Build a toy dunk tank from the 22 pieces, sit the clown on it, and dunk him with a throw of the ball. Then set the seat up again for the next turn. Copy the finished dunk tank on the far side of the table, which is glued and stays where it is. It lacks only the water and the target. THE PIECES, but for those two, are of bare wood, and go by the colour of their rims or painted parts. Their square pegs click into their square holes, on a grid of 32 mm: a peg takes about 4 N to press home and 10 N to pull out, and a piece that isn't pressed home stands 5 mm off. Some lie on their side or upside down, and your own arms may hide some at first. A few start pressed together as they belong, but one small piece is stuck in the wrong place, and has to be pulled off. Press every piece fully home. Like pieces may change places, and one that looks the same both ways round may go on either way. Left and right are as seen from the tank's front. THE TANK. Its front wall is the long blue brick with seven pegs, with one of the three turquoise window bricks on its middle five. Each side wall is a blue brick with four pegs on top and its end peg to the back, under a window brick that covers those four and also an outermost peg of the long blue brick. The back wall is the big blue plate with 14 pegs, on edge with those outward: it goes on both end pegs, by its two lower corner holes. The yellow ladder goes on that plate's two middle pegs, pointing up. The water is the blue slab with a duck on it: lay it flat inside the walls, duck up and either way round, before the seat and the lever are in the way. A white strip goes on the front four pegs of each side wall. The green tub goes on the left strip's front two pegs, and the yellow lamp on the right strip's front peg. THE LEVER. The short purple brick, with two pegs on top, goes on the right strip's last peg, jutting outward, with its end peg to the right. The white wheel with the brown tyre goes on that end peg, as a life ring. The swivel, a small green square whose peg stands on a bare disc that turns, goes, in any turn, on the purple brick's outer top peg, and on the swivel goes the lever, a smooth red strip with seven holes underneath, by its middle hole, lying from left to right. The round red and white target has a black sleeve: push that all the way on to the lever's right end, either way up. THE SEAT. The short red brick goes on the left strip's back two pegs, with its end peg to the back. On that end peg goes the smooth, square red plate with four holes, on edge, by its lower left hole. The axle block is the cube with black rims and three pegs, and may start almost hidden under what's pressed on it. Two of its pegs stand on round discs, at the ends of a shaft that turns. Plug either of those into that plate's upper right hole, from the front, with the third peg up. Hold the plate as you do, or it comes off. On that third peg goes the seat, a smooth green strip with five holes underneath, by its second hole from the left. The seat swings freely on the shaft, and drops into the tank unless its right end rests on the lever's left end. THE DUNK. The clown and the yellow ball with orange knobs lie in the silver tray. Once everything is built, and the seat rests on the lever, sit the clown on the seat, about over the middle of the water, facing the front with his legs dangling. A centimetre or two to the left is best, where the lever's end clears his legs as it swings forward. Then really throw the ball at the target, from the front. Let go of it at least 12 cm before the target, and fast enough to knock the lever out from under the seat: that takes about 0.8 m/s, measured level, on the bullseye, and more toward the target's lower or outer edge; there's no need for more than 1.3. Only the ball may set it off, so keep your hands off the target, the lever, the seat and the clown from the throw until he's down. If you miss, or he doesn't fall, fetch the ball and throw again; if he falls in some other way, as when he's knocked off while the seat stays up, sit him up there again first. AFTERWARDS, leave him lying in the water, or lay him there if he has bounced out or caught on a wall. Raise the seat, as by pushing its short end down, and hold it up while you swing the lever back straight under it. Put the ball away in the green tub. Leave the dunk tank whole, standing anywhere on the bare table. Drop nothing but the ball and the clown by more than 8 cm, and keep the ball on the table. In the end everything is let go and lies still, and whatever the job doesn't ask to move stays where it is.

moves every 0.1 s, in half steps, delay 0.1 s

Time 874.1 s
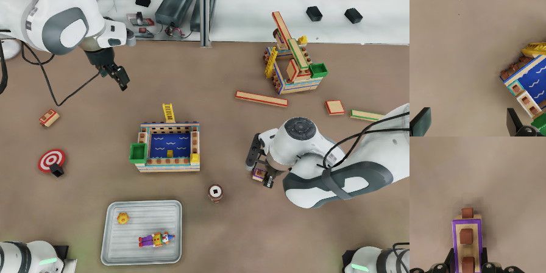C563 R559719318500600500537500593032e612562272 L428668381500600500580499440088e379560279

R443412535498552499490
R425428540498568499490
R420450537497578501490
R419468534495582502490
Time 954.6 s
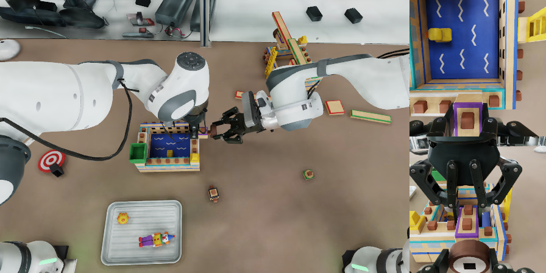C563 R510701355412547499498499600051e637592312 L494703353499600499499501600032e416579285

R507502495 L503518495
R506500496 L503518495
R505500498 L503518495
L503518495
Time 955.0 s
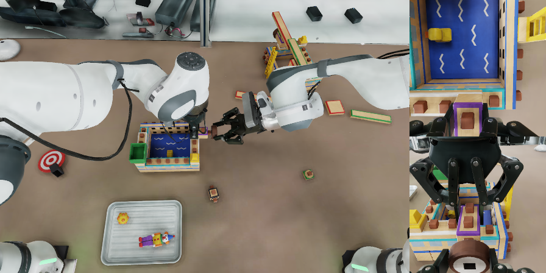C563 R510701355412547499498499600051e637592312 L494703353499600499499501600032e416579285

L503518495
L503518495
L503518495
L503518495
L503518495
L503518495
L503518495
L503518495
R499496497 L503518495
R499494497503500499490 L503518495
R499494497 L503518495
R499494497 L503518495
L503518495
L503518495
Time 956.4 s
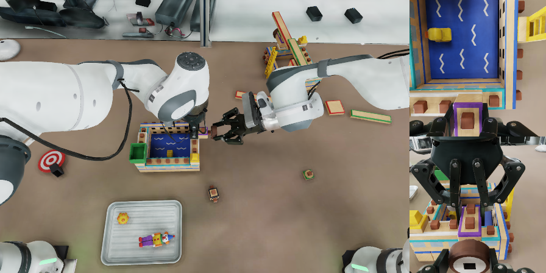C563 R510701354412547498498499600051e637592312 L494703353499600500499500600032e416579285

L503518495
L503518495
L503518495
L503518495
L503518495
